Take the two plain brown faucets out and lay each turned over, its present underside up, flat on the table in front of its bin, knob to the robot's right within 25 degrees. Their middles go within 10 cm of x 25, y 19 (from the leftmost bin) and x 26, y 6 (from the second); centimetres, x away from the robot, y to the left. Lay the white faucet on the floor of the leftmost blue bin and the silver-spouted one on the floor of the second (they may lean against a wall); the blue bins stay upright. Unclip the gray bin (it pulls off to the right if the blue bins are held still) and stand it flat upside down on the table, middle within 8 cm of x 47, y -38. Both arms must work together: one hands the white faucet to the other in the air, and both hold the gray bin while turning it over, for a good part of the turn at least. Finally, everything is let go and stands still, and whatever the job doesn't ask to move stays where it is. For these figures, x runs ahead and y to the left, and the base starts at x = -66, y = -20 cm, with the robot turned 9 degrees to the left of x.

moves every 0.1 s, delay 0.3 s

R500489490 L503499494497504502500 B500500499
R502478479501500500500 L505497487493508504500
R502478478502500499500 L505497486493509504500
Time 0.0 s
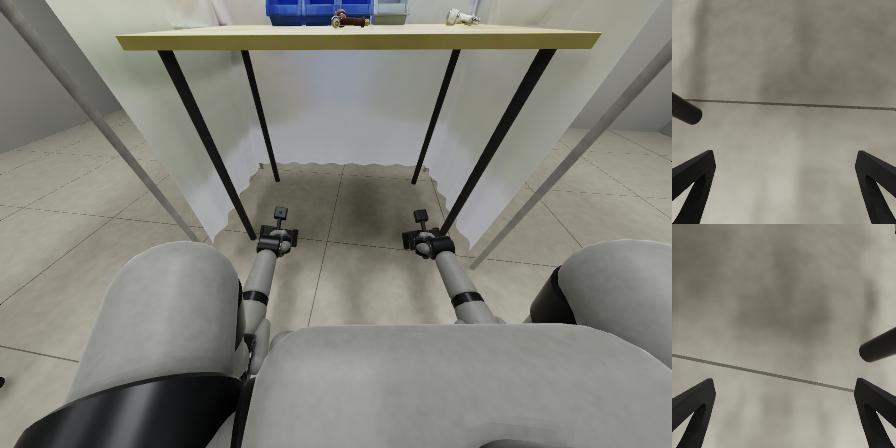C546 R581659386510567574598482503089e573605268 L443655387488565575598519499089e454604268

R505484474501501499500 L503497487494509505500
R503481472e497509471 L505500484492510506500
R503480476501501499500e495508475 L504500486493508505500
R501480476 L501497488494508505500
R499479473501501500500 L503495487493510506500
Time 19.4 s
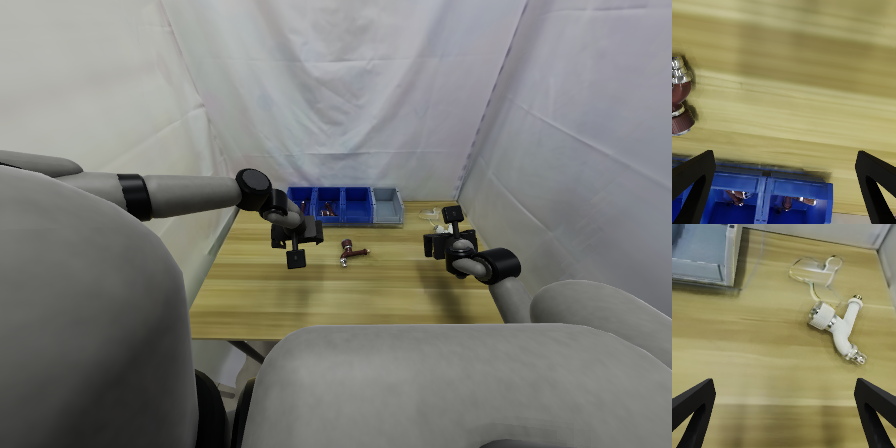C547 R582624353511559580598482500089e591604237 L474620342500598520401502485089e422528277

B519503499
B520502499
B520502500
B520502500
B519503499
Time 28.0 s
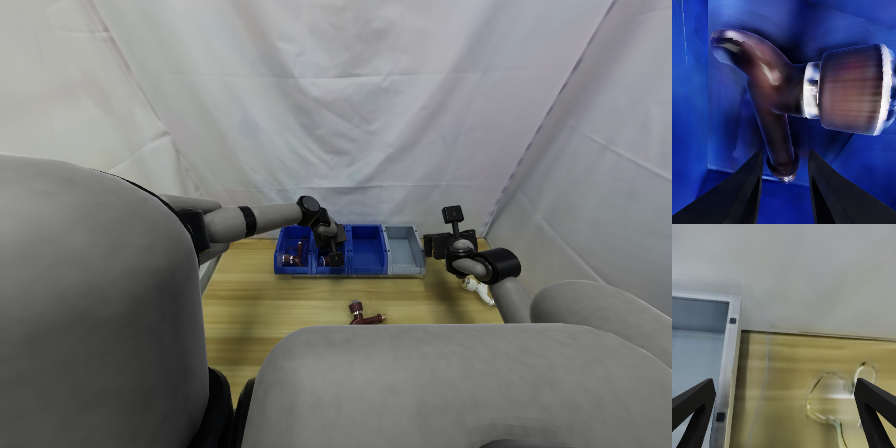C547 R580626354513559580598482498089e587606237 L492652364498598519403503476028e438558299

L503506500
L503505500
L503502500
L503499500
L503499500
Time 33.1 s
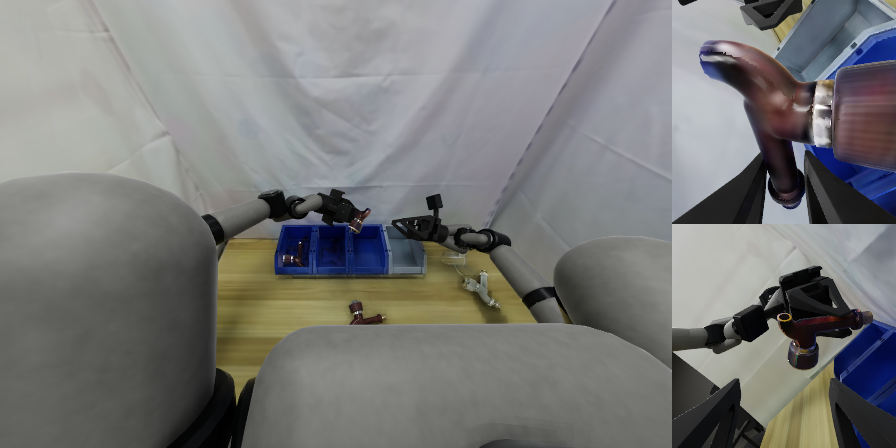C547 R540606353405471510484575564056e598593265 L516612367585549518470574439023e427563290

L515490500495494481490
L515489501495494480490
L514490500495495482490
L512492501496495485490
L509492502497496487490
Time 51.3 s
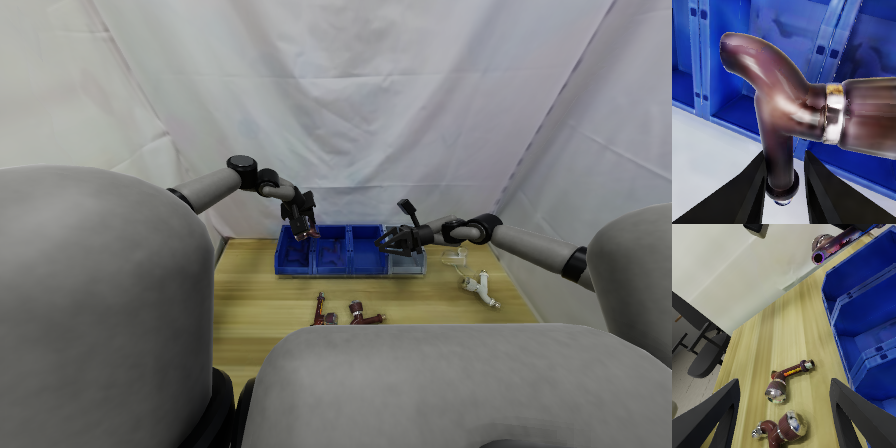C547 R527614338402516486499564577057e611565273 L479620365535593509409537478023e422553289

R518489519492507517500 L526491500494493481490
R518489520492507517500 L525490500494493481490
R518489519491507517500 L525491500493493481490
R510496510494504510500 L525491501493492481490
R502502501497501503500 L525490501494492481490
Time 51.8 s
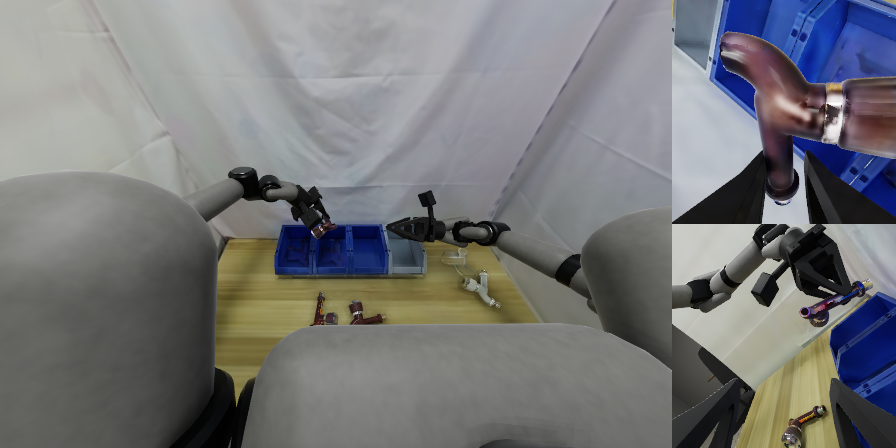C547 R537606349401485499488571569057e609570273 L491616365562578507429559463023e423558289

R498503498 L525490500494493482490
R499503498 L526489500494494481490
R499503498 L528487500495494481490
R499503498 L526488501494493481490
R500502498 L526488500494493481490
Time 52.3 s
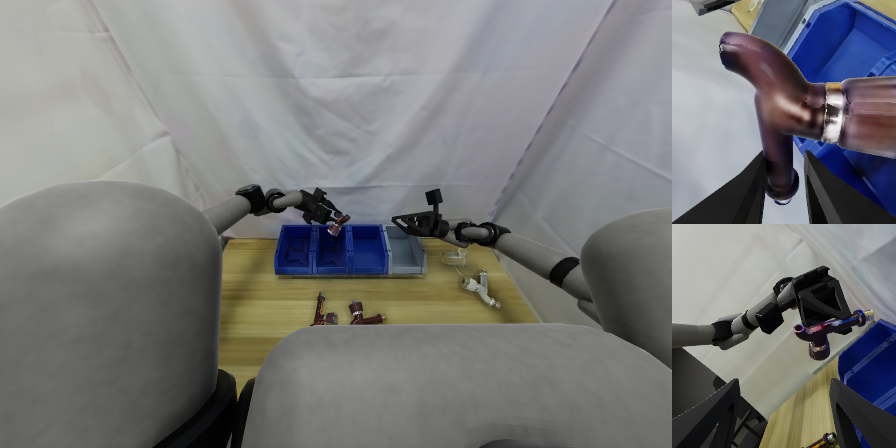C547 R540603353404474505484573566057e607572274 L502613366582556509456572447023e425565288

L526488500494493481490
L526488500494493481490
L525487500494493480490
L516490500497496488490
L515491500497497489490
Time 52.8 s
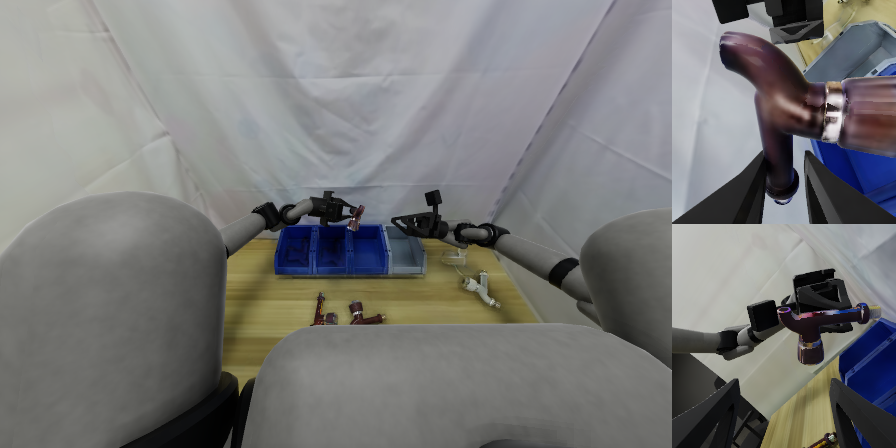C547 R540604353404473505483574565057e607573274 L514609367594529517488575435023e428574287

L515489501497496488490
L517490500496496487490
L511495498498498493490
Re499504498 L509494499498498494490
Re499504498 L509493500498498493490
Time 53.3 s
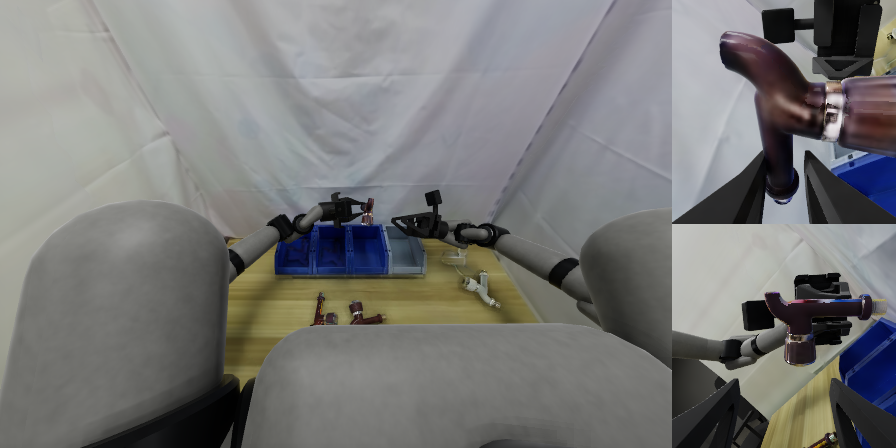C547 R540604352404473505483574565057e607573274 L522606367597510524510571431023e433582285

L511492499498498492490
R497498500 L510493499498498493490
R497497501 L508494499498498493490
R499498500 L509492499498498493490
L507493499499499495490
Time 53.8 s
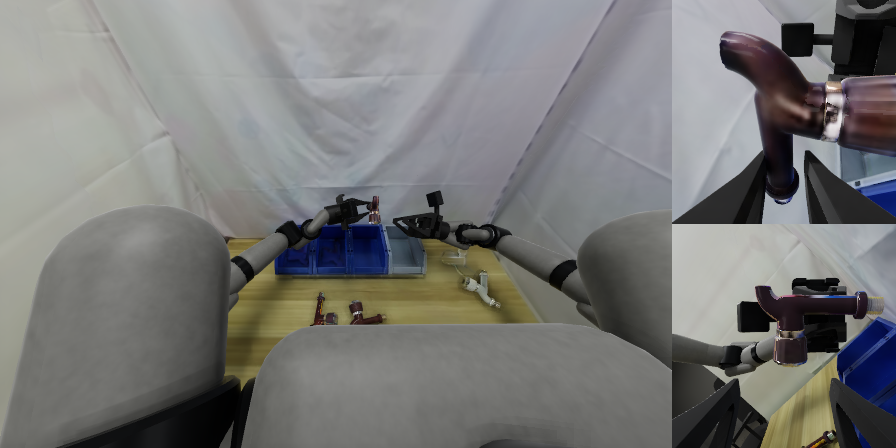C547 R541604353404473507484574565057e607574273 L526605368596501528521567429023e435586284

L504494499
L503495499
L502496499
L502496499
L501497500
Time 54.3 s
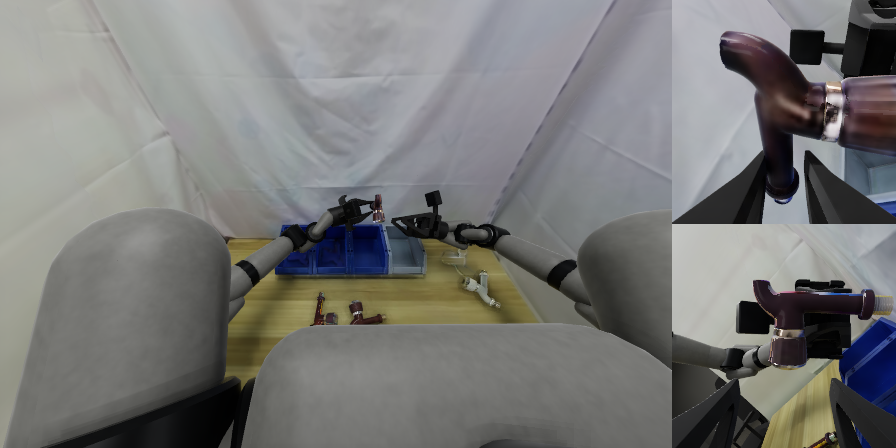C547 R540604352404473506483574565057e607574273 L528604368595495531526564428023e437588283

L501497500
L501498499
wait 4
R487497500499501503500
R478495500498502505500
R475494500498502506500
R480497500498502504500
R489498501498501503500
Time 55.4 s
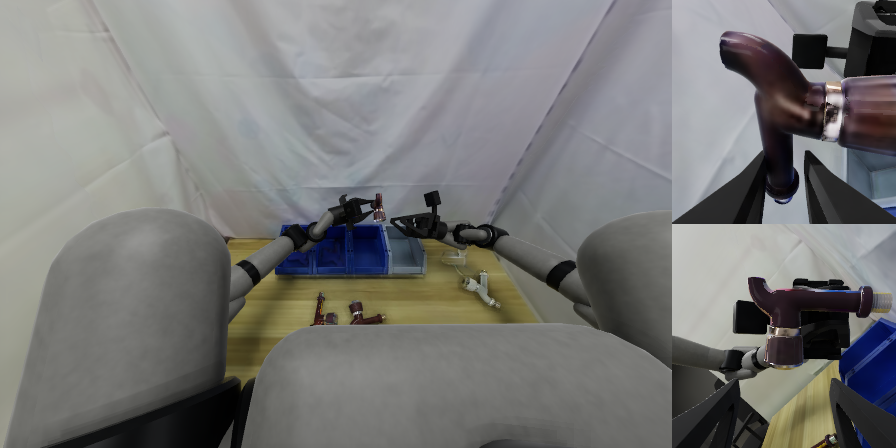C547 R538604353404472507483574565057e607575273 L529603368595495531527564428023e437588283

R491496501
R491496502
R490496502
R491495502
R492495502
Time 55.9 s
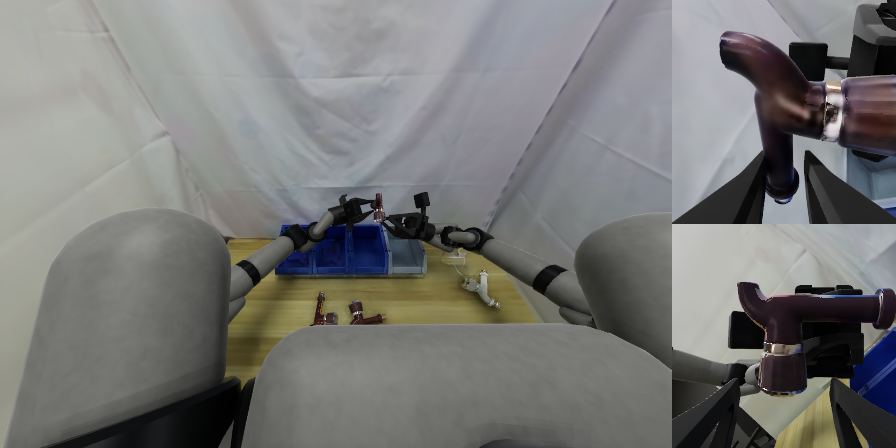C547 R531603352406467509480575563057e605578273 L529603368595494531527564428023e437588283

R492495501
R491495501
R494495502
R496497501
R498497501
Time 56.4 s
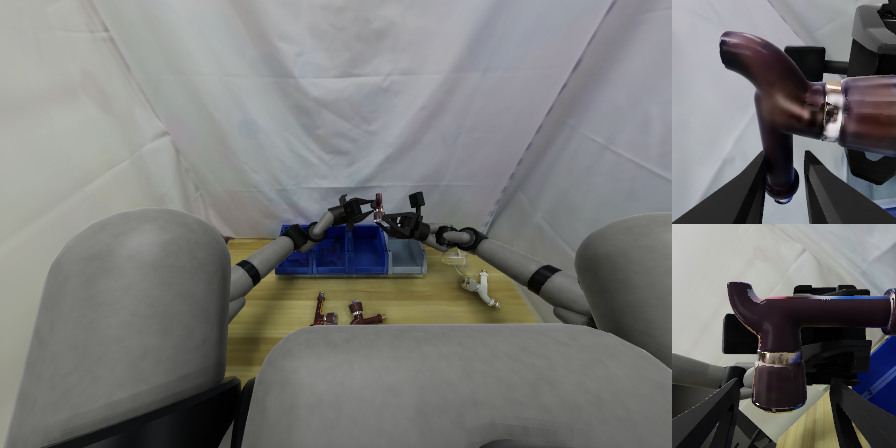C547 R527602352406467509480576562057e604579273 L529603368595494531527564428023e437588283

R499497501
R499497501
R499497501
R499498501
R500498501
R500498501
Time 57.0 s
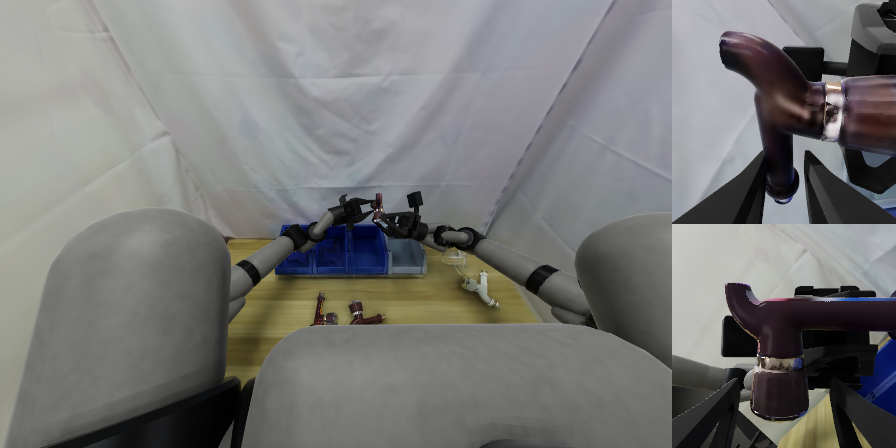C547 R526602352406467509479576562057e604579273 L529603368595494531527564428023e437588283

hold
R500499501500501500460
R500499501500501500460
R500499499500500500460
R501501500500500500467
R501501500500500500467
R500500500500500500467
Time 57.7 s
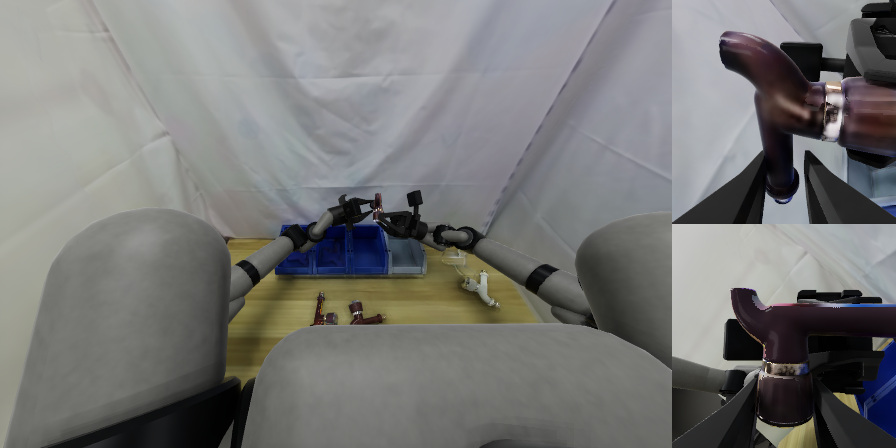C547 R525601353406466510479575562034e604579273 L528603368595495531527564428023e437588283

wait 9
L500499500500500500514
L500499500500500500507
L501499500500500500506
L498503503
L497503503
L498502502
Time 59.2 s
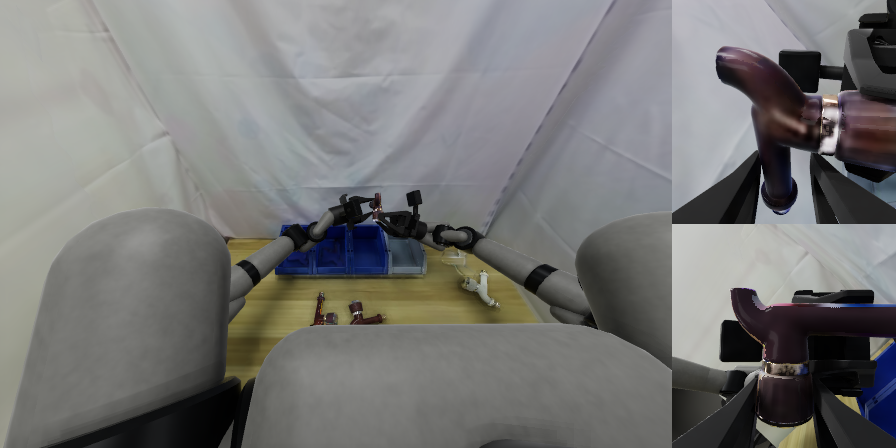C547 R525601353406466509479575562033e603579273 L529602367595493530527564429031e437588283

L498501502
L498500501
L484501497
L471502492
L464503490
L463503492
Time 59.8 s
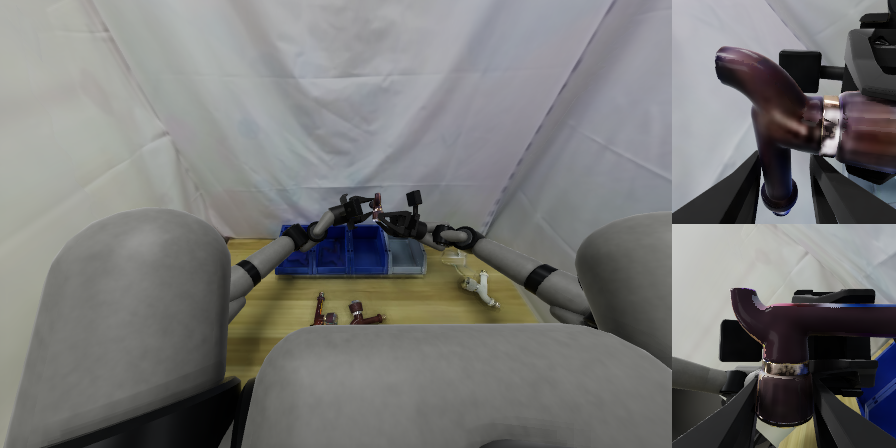C547 R525601353406466509479575562033e603579273 L529602367595493531527564428030e437588283

L464501493
L465502494
R493504494502498495490 L465502494
R485508488504496491490 L464502494
R482506486505495490490 L464504496
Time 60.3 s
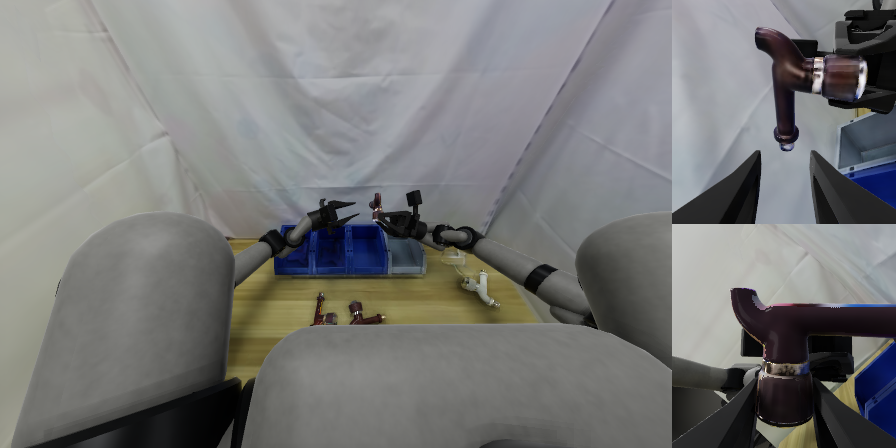C547 R525601353406466509479575562033e603579273 L512603364595493531528564429030e428584278

R483504488505496490490 L463504496
R483505488506496489490 L463503495
R483506486505495489490 L464502495
R484506486505495489490 L464503495
R484506487506495489490 L463503495
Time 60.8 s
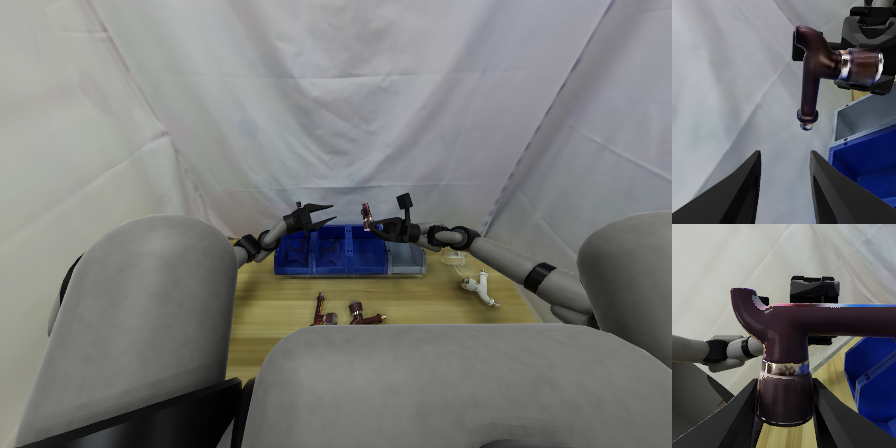C547 R518606347402481502487574566033e604578274 L495604361595493531528564429030e422580274

R483506487505495490490 L464503496
R483507487505495489490 L465502495
R482506486505495489490 L464501495
R483505487505495490490 L464501496
R480507484506494487490 L479500498
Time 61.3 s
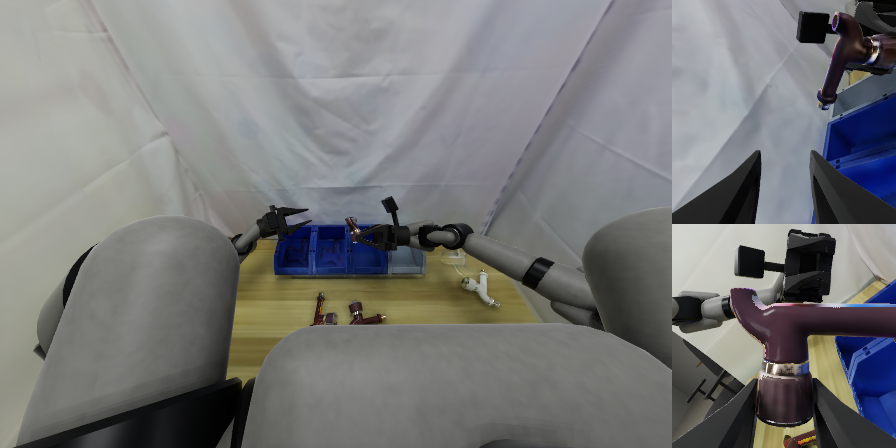C547 R509611340400500493495569572033e604575275 L477605359595493531528564428030e419577273

R475510481507493485490 L494498499
R471507479507492485490 L500496500
R472508481508492485490 L500496500
R473508482508492485490 L500496500
R473507481508492485490 L500496500
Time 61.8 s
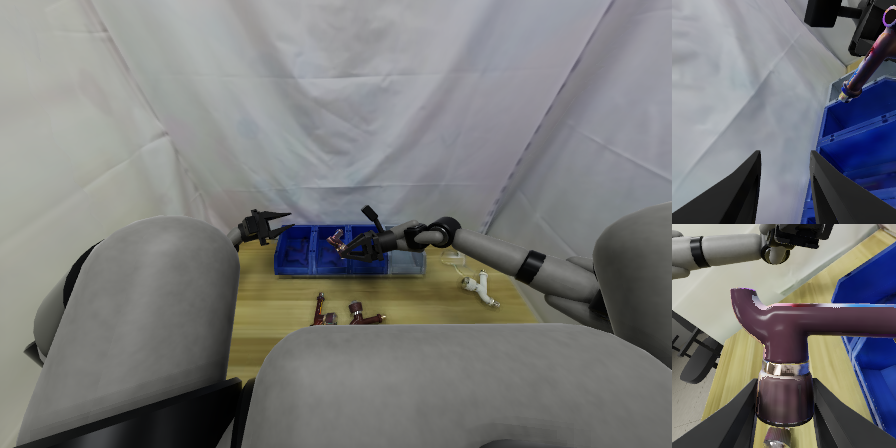C547 R500617332405525484503562578033e602573278 L466607358595494532528563428030e418576272

R473507481508492485490 L500496501e501504496
R472507481508492485490e477506517 L500497501e501505496
R472507481508493485490e472508518
R470507480508492485490 L501505497
R471507480508492485490 L500502499
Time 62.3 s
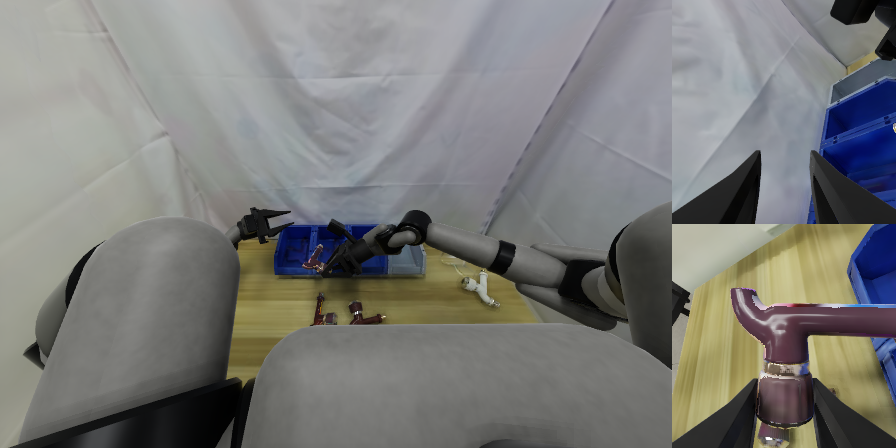C547 R488625322419554477509550586033e595574286 L466605358595493531528565429030e418576272

R472507483508493485490
R474510483508493485490
R472510481508492485490
R473514483507493486490
R475518484507493487490
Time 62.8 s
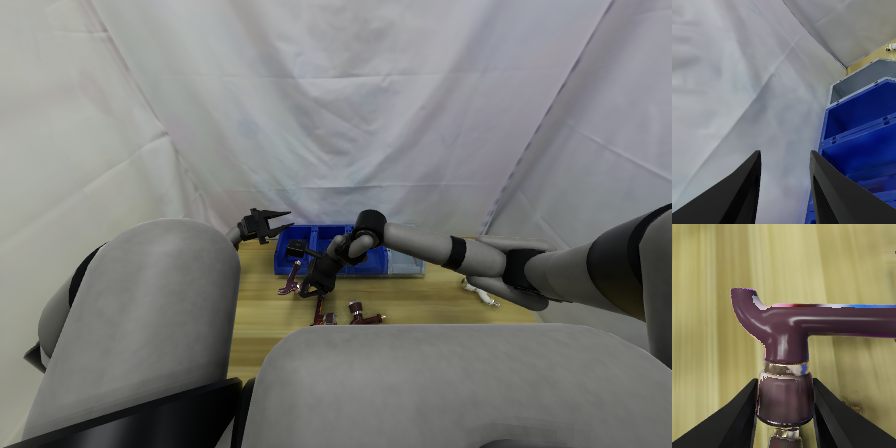C547 R474631311441577477509536593033e578578295 L466606358595494531528564428030e418577271

R484514490505495491490
R490515494502498496490
R497520499 Le501504496
R500523499e496496502 Le501505496
R499518496e496495503
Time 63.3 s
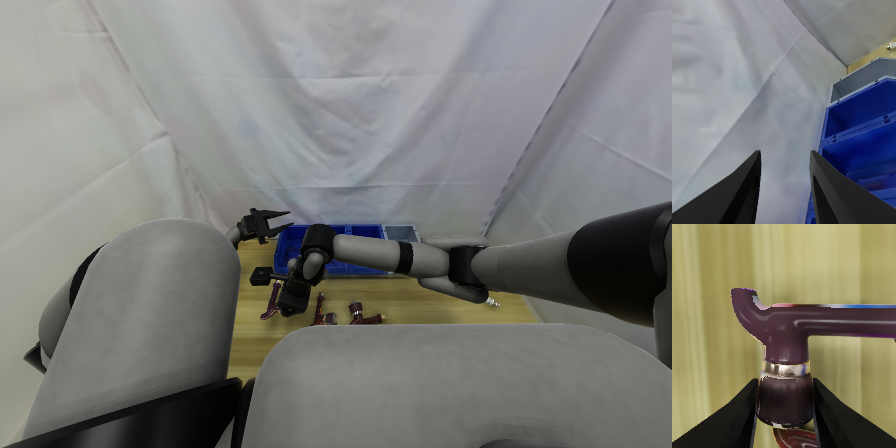C547 R464639303461590480505524597033e559581299 L465606358595494531528564429030e418577271

R500510501501499499490
R498505504
R498505502
R500508499
R499507499
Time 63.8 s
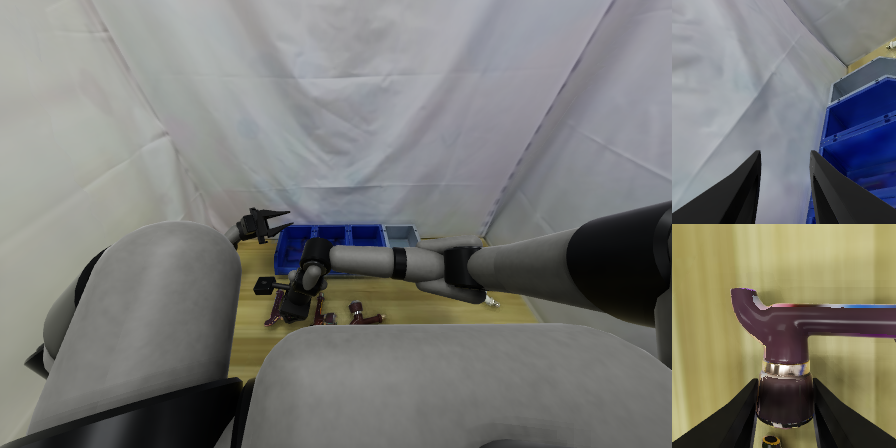C547 R464649303463591481506523597033e557581299 L465606358595494531528564429030e418578270

R498506499 L500498500
R498506498 L500498500
R499505498
R499502498
R499500498
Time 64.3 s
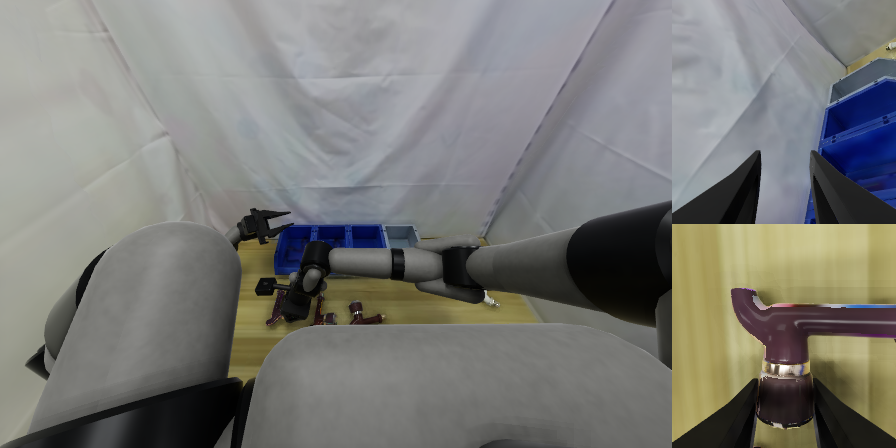C547 R464652304463591482506522597033e556580299 L466606358595494531528564428030e418578270

R499500498
R499500498
R499500498
hold
hold
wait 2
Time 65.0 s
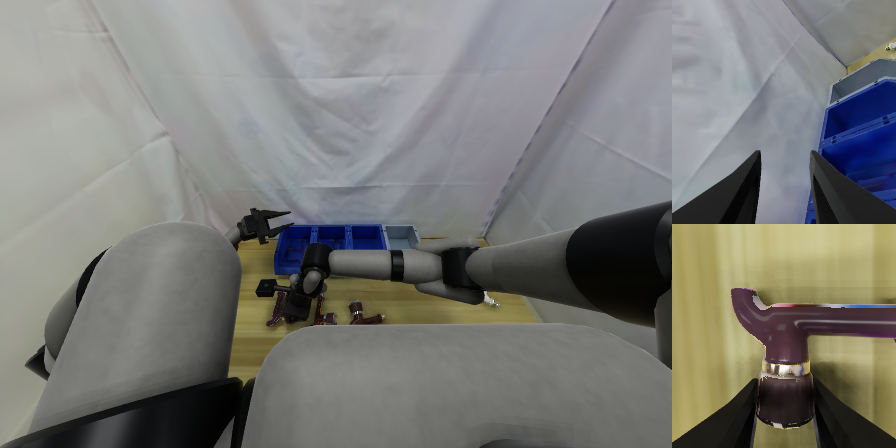C547 R464654304463591481506522597033e556581299 L466606358595494531528564428030e418578270

hold
R500499500500500500518 L500499500500500500531
R500499500500500500518 L500499500500500500531
R500499500499500500516 L500499500500500500519
hold
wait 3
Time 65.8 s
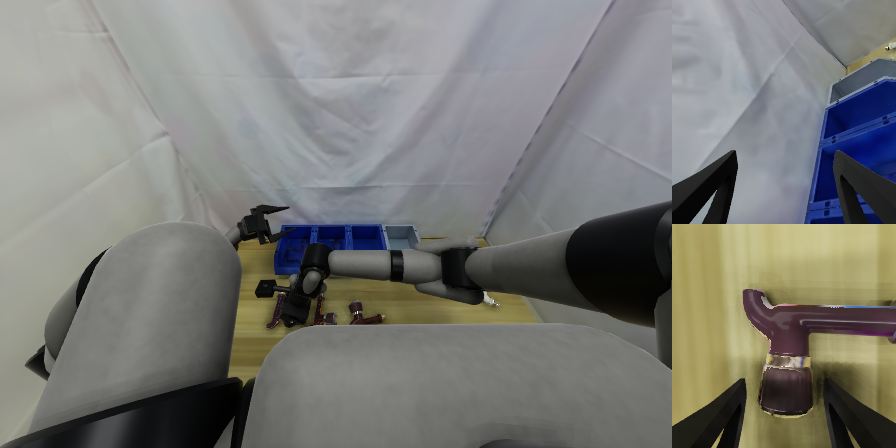C547 R464654303463591481505523597049e556581299 L466606358595494531528564428061e418578270

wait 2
R506486503
R512472506
R514463509
R513478509
R521485507502499497500
R529482507503497497500
R534479509503495497500
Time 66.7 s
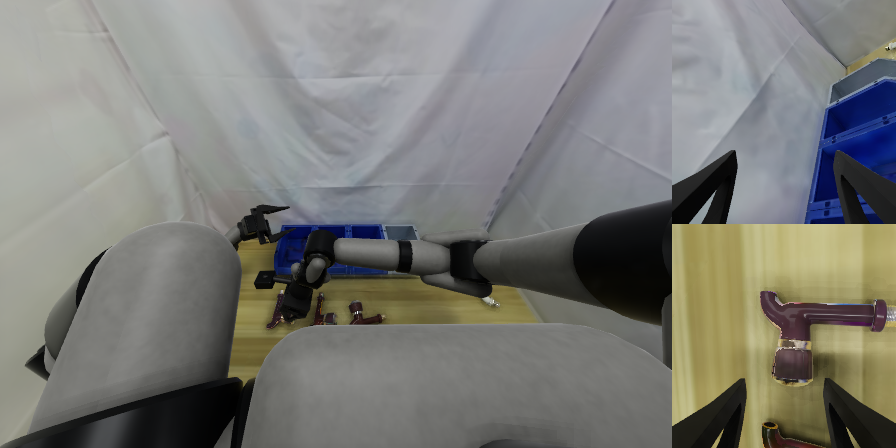C547 R466643305461590480504524597049e560577301 L466606358595494531528564428061e418578270

R523488506502497498500
R525496506503496498500 L505502497498502504500
R533500502503493497500e522470502 L511505494497504509500
R542499507504492496500 L512504494497504511500
R528497511504496497500 L507502496498503508500
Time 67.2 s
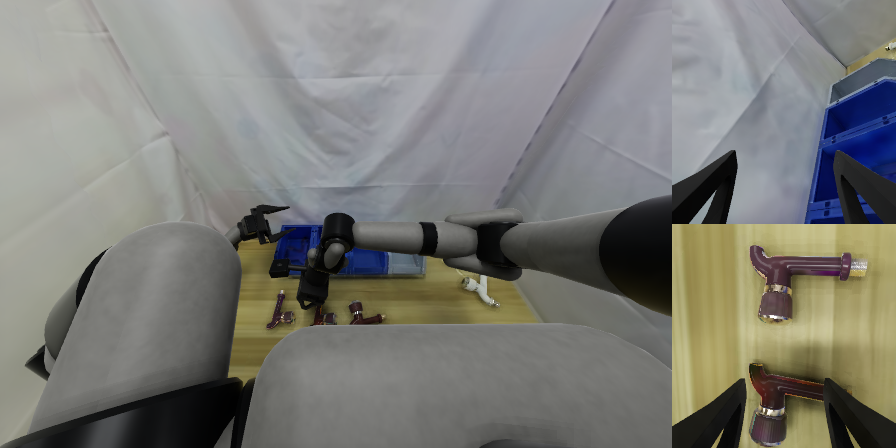C547 R477636308465592481500520598049e569568303 L466606357595495531527564428061e418578270

R526497507504495498500 L507500497499503507500
R532498504503493498500 L509504495497504510500
R540498505504492496500 L513504493497505511500
R529498509504496497500 L507500497499502507500
R526496505503495498500 L507501497498502507500
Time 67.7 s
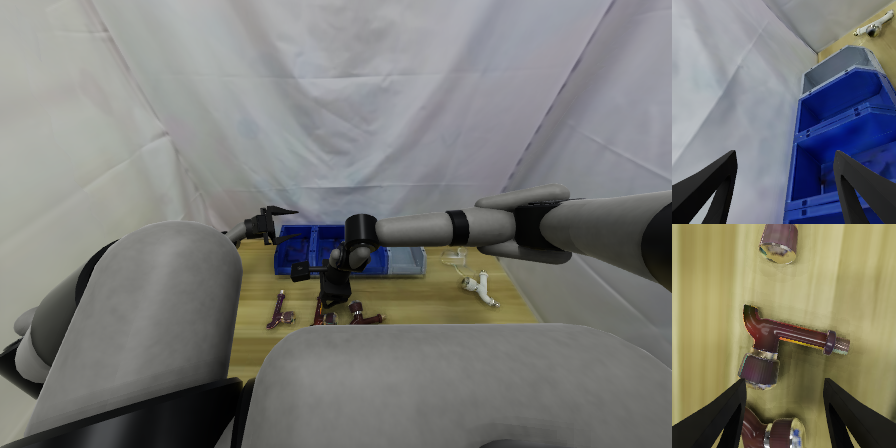C547 R492637309471594481489516598049e578556303 L472609354596512524511563423061e415573269

R531497504503493498500 L510505494497504510500
R539497506504492497500 L513504493497505512500
R528498508504496497500 L507500497498503508500
R526497505503496498500 L507501496498503507500e498494499
R530497503503493498500 L509506493497504510500e498493500
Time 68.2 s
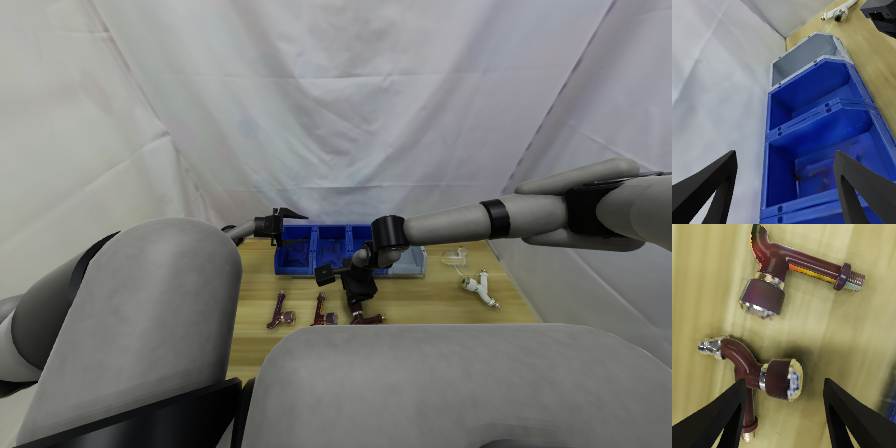C547 R508637312477596484478511597049e587544299 L478612352594529516496560420061e412567269

R539497505504493497500 L513505490497506512500
R528497506504496497500 L507503494498504508500
R526497505503495498500 L507501495499504508500
R530497503503493498500 L509506492498505511500
R539498506504493497500 L513505489498507512500
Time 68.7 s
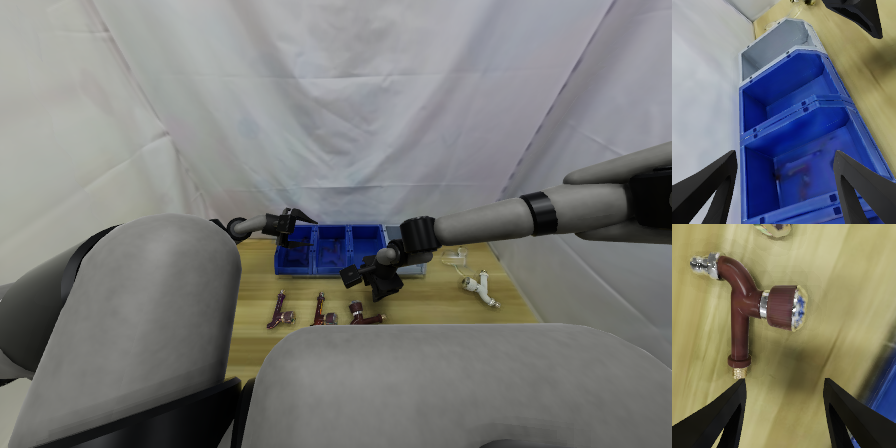C547 R524638315483598488469507595049e593534293 L483614349590543509482554418061e411563269

R528497506503496498500 L508501494499504508500
R528497506504496498500e511491485 L507502494500504508500
R533498506504494497500e512490482 L509506491499505511500
R541499504504494496500 L512506489499506512500
R526498503503496498500 L508501493500505507500
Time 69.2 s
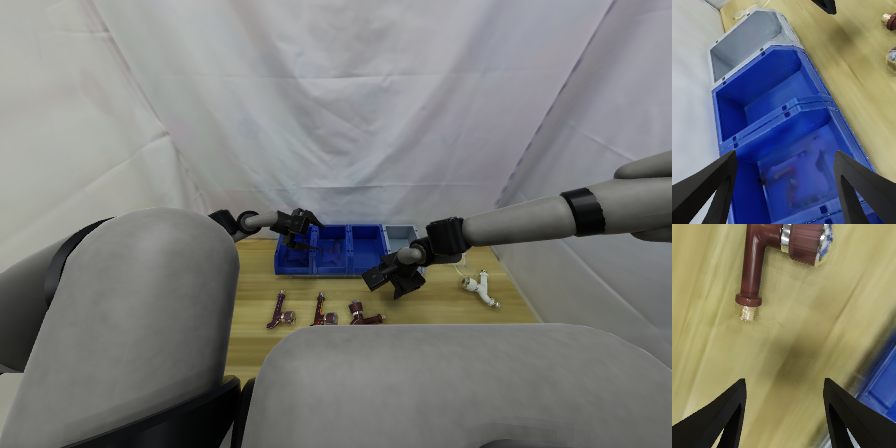C547 R536637316487599491458503591049e598527287 L487617346582557502468549419061e411560271

R528498506504497498500 L507501493500505507500
R532498506504494498500 L509504490500506510500
R541498506505494497500 L514504487501507511500
R529497507504497497500 L510501492501505507500
R527497506504497498500 L508501492501505508500
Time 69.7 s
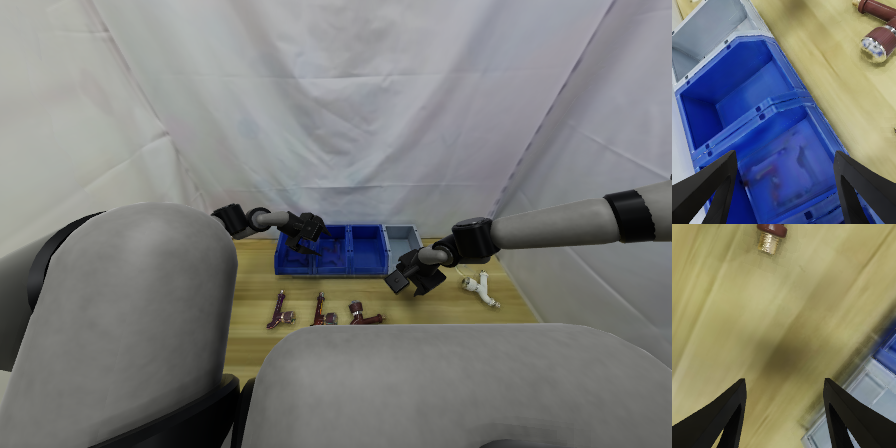C547 R551637318491599495448500585049e602523280 L490621342570571496454541421061e411558272

R532498506505494498500 L508504490501505510500
R540498506505494497500 L513503487501507511500
R528497505504497498500 L509501492501505507500
R525497506504497499500 L508501492502505507500
R531498505505494499500 L508504490502506510500
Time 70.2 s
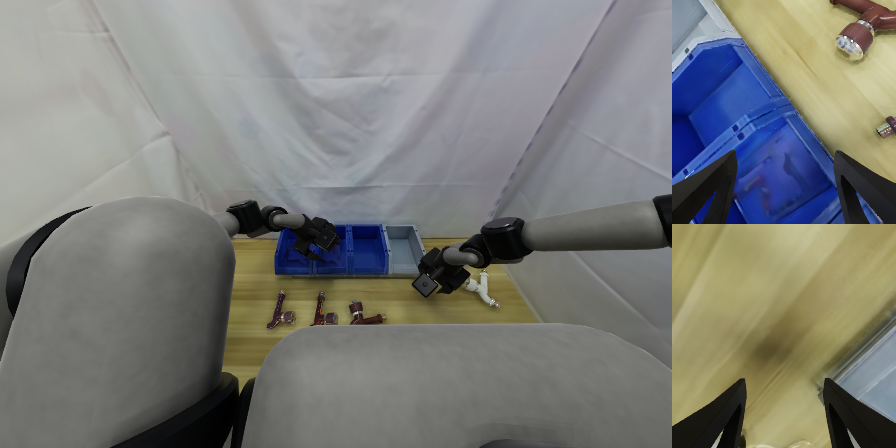C547 R567637320496600501439497579049e604520273 L495623337557582491441533427061e412558274

R542498506506494497500 L512504486502508510500
R528497504504497498500 L509500492502505506500
R524497505504497499500 L507501492502505507500
R530497505505494499500 L506504489503506510500
R541498505505494497500 L511503485503508510500
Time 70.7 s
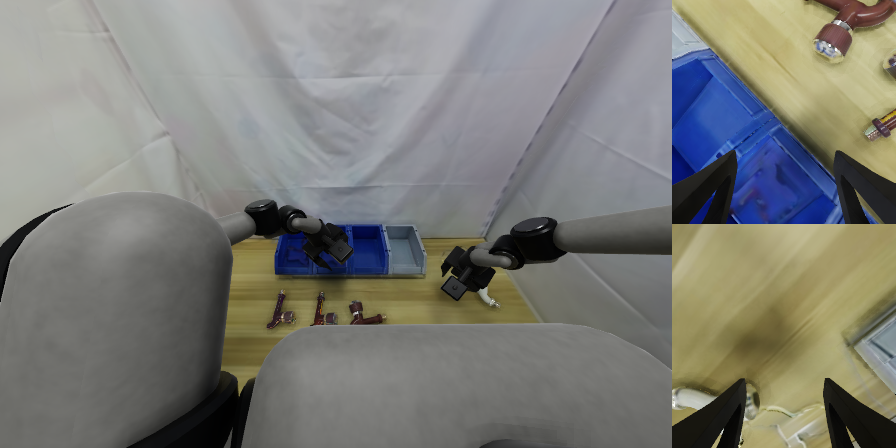C547 R582637322499600508432493573049e606518268 L500625332543590490430526434061e414559276

R528498503503497498500 L508500491502506506500
R524498504503496499500 L507500493503505506500
R529498504505494499500 L506503490504506509500
R540498505506495497500e505503493 L511503484503508510500
R526499501503497498500e505503494 L507501491502506507500
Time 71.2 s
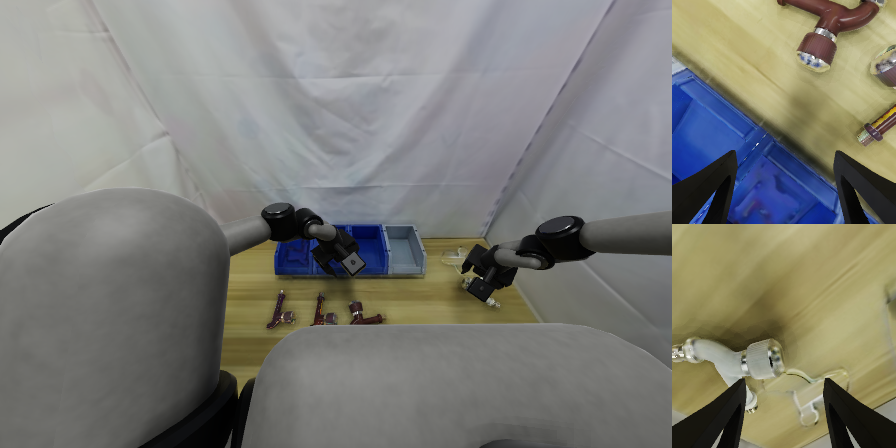C547 R596637325501599514426491566049e607517266 L503628328530595491421519442061e417560278

R525501499502496499500 L507500492503506506500e507493510
R529500502504494499500 L506503490504507509500e509492512
R539499505505494498500 L509503488504508510500
R523500502503496500500 L506500495503505507500
R508500499 L508502489504507509500
